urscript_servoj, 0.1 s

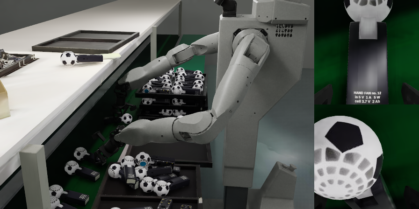R joints -65 -35 90 60 42 39 53, 716 -247 32, 12 -3 -99, 25 97 0, 88. L joints 34 48 -57 -81 66 32 -10, 685 275 24, 61 -20 -77, -32 -95 0, 80. Camera 195 1792 880, 13 -93 -34, -99 -14 0
servoj([-1.1426, -0.6164, 1.5741, 1.0487, 0.7411, 0.6893, 0.9194]) # right
rq_move(5) # right
servoj([0.5951, 0.8400, -0.9999, -1.4108, 1.1436, 0.5577, -0.1753]) # left
rq_move(28) # left

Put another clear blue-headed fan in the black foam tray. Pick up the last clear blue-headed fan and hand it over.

servoj([-1.1322, -0.5923, 1.5798, 1.0057, 0.7374, 0.6978, 0.9112]) # right
rq_move(116) # right
servoj([0.6143, 0.8137, -1.0146, -1.3665, 1.1301, 0.5695, -0.1465]) # left
rq_move(142) # left
